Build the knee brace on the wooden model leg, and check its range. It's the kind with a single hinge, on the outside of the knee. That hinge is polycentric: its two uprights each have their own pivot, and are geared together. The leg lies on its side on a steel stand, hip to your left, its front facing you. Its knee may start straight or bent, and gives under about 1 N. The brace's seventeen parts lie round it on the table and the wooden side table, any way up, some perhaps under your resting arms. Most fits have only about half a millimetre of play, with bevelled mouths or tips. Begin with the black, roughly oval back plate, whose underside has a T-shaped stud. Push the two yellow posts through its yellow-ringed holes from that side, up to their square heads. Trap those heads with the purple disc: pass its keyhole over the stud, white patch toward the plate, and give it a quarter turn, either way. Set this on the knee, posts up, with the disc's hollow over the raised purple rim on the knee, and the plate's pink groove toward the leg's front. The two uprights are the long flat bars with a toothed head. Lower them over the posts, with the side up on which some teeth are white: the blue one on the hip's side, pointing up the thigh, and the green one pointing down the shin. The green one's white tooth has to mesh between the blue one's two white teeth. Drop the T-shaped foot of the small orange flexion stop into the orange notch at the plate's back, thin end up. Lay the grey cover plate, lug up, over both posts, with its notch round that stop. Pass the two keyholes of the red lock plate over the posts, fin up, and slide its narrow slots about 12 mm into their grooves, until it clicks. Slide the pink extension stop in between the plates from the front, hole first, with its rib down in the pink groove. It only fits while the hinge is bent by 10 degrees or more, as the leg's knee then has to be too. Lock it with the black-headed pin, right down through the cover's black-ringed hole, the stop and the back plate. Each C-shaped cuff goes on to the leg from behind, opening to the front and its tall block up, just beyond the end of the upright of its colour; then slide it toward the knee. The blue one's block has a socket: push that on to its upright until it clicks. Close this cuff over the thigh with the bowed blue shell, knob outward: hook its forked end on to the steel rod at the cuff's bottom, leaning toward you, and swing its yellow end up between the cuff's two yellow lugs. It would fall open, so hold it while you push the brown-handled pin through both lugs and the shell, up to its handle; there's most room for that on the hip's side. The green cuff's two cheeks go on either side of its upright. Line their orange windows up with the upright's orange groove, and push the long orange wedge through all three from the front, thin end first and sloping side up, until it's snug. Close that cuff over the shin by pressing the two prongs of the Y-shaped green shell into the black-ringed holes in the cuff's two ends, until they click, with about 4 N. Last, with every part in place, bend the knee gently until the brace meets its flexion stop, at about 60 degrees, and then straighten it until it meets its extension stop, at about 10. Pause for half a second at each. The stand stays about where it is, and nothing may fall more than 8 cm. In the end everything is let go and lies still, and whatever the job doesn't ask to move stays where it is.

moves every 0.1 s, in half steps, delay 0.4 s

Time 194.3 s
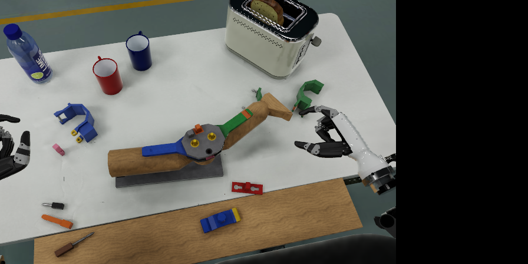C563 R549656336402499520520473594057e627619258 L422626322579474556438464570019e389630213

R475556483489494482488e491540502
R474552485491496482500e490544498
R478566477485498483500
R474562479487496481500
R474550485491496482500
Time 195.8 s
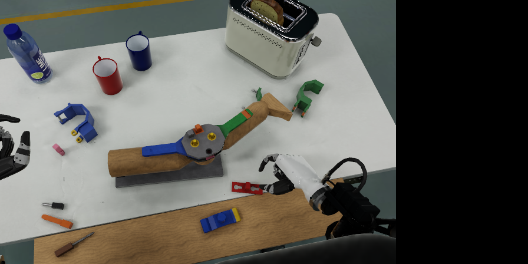C563 R536700324412547506504496600032e619641263 L422626322579474556438464570019e389630213

R494512499498500498500
R494512499
R494510501e493514493
R496510499e494514491
R497508493
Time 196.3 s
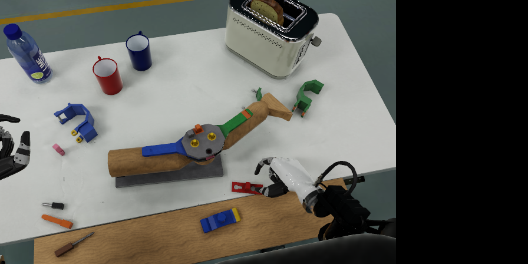C563 R534704323413549505504497600032e617645263 L422626322579474556438464570020e389630213

R498504498
hold
hold
hold
hold
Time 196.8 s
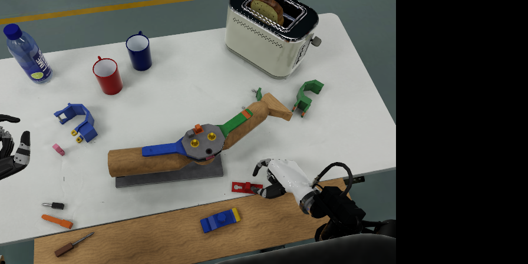C563 R533705323413549506505497600032e616647263 L422626322579474556438464570020e389630213

R498504500500498498500
R496508499
R496510501
R494510501
R493510503
R493510503
R494510501
R496506501
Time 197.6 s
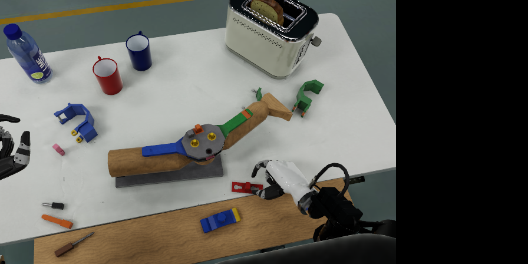C563 R533707323413550505503497600032e615648263 L422626322579474556438464570020e389630213

R496508501
R496510501e494516489
R494510501e492516486
R495516495498498502500
R494512499
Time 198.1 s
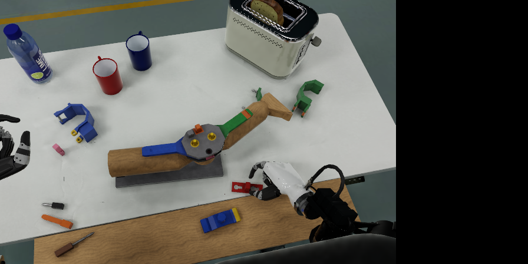C563 R532710324413550505504497600032e613650263 L422626322579474556438464570020e389630213

R496512501
R496510499
R498504502500500500470
R500500502500500500470
R500500500500500500488
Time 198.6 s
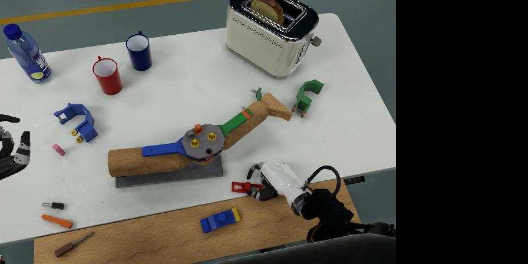C563 R530713324413549504503497600032e612652262 L422626322579474556438464570020e389630213

R500500500500500500488e500506492
R500500500500500500488
R499502496
hold
hold
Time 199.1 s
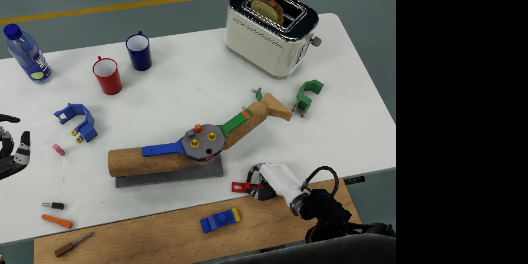C563 R530713324413550504502496600016e611653262 L422626322579474556438464570020e389630213

hold
R506466499
R511434496500496500490
R493416497507488497490
R474410499511482496490
R458402508511480498490
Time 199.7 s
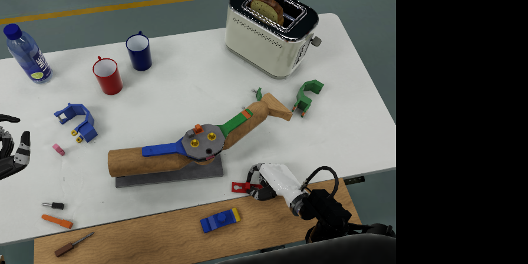C563 R530711323413549503502498600016e612652262 L422626322579474556438464570020e389630213

R459404515509480496490e492488531
R452406526509478498490e482490539
R447414524504476499490
R441414542506476501490
R437418551504474503490
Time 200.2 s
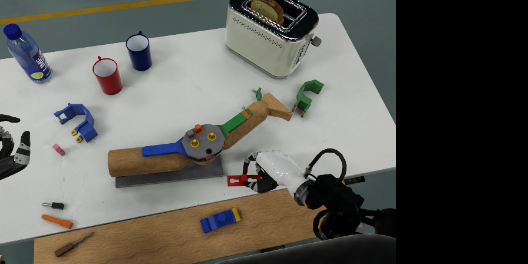C563 R524688324415552493487492599016e614645268 L422626322579474556438464570020e389630213

R445440553500476502490
R458458551502482502490
R466472540500486502490
R472478531498488502490
R481482523500492502490
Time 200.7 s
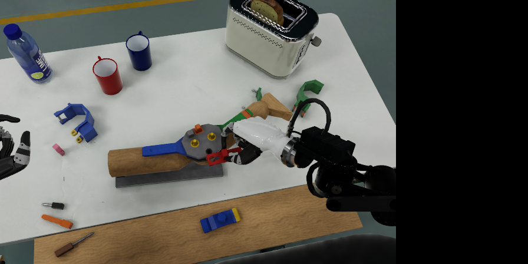C563 R510671332419552474465493594016e607641281 L422626322579474556438464570020e389630213

R487498516500496502490
R490510510498496502490
R490512508
R492508509500496500490
R493506507
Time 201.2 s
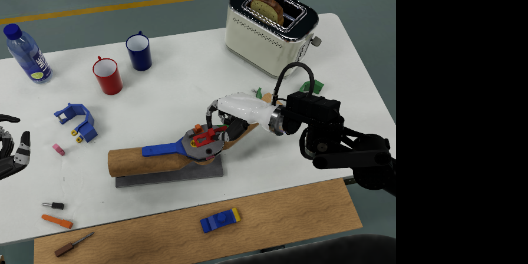C563 R505667339421551466457494590016e600638288 L422626322579474556438464570020e389630213

R494506509
R495508507500498502490
R495506507
R497504506
R497500504
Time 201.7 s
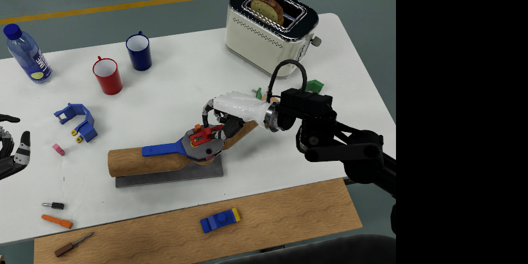C563 R503670342422550463455495589016e598639289 L422626322579474556438464570020e389630213

R498498502
hold
hold
hold
R500502502
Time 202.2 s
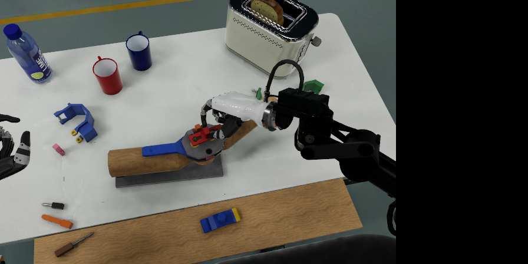C563 R502671342422549462454495589016e597639290 L422626322579474556438464570020e389630213

R500508502
R500512500
R500512500
R500512500
R500512500
R500514500
R502514500
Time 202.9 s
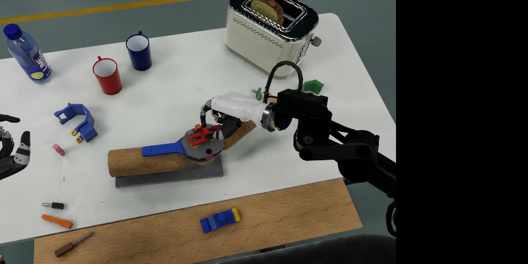C563 R502673343422550462454494589016e597640290 L422626322579474556438464570020e389630213

R502510498
R500510500
R500512500
R500510498
R500504498
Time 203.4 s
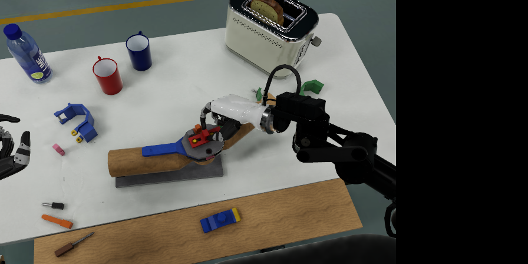C563 R502675343422549463454494589016e596641289 L422626322579474556438464570020e389630213

hold
hold
hold
R496504497
R494506497
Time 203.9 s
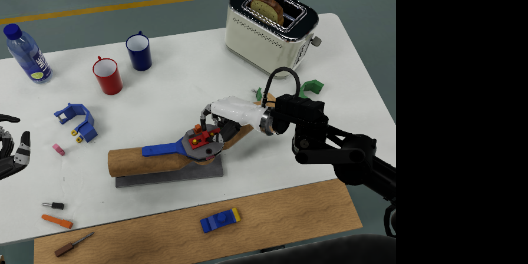C563 R502677343422549463454494589016e596641289 L422626322579474556438464570020e389630213

R491504496
R489504494
R487504493
R487504491
R491504494
R493504495
R489504492
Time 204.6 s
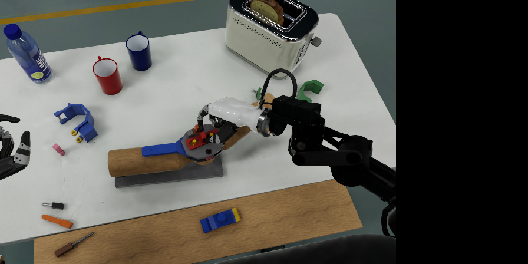C563 R500677342421549463454494589016e595642289 L422626322579474556438464570020e389630213

R495502495
R503502496
R503502496
hold
hold
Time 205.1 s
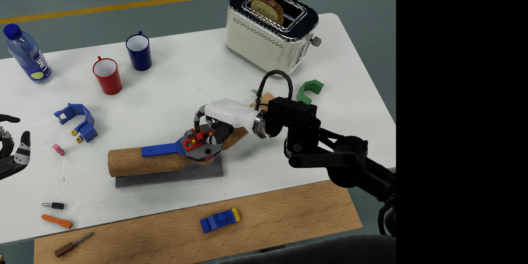C563 R498677342421549463455494589016e594642290 L422626322579474556438464570020e389630213

hold
R500502498498500502520
R500502498500500502520
R500502500500500500512
hold
R502498502
hold
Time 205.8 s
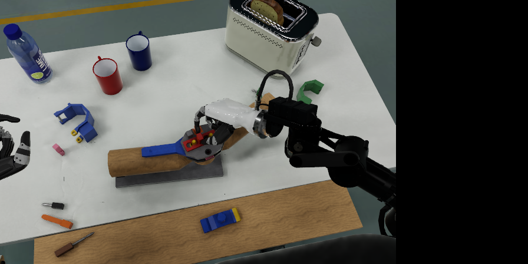C563 R498677341421549462454495589025e594642290 L422626322579474556438464570020e389630213

hold
R502500500
R503500496
R503500496
hold
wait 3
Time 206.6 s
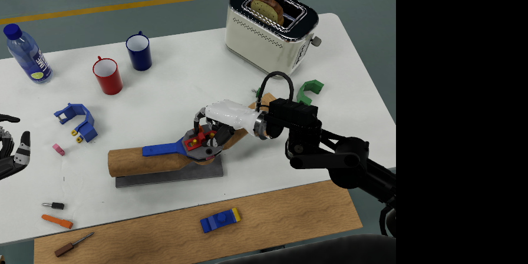C563 R499677341421549462454495589026e595642289 L422626322579474556438464570020e389629213

hold
R519476506500500502500 L492522509489496506500
R536454513501502504500 L486544518480492510500
R534460515 L489534514486494510500
R537466507502508511500 L485540515484494509500e502512498
R546460503504512521500 L479554523477490512500e502514500
R547478501503512517500 L483548517482490509500
R547482499503512515500 L484544517482492511500
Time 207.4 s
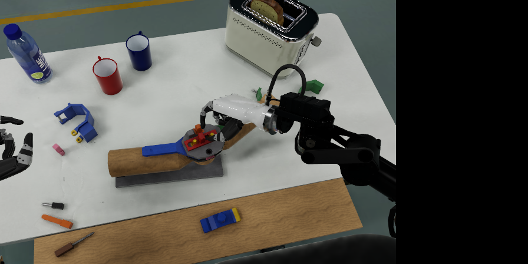C563 R504671342420547464455493589027e600640287 L420633325578483561437468571020e388629213

R549470499504514521500 L481556523477490512500
R543480500501512516500 L484542519482492511500e502516509
R543484498501512515500 L484542519482492511505e504522509
R549470499504514521500 L479556523477490512505
R543480498503510517500 L484544519482492509500
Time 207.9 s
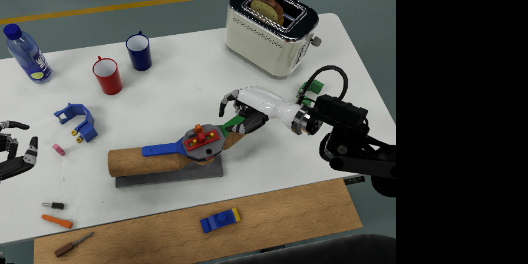C563 R514660344408531476469481593027e609640279 L415648330573505569434475571020e389631215

R543484498501510516500 L484540519484492509500
R547470501504514521500 L481554523479490512500
R539482497503512515500 L486544522482492511500e508528520
R540482495501512516500 L485540524482492511500e510532522
R547470499504514523500 L479552526477488512500
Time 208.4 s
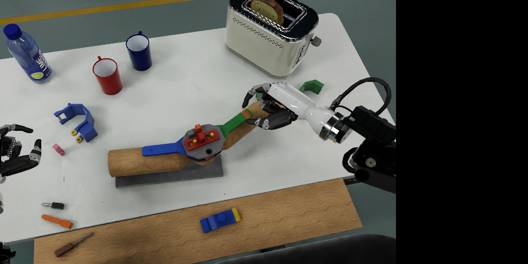C563 R525652344402515486483473595027e617639269 L410661335565525572431481570021e389635219

R539482499501510516500e509508465 L486540522484492511500
R539484499501510516500 L486540522484492509500
R543472498502514523500 L479556523478490510500
R537482497501512516500 L486544520482492509500
R535482497503510517500 L488542520482492511500
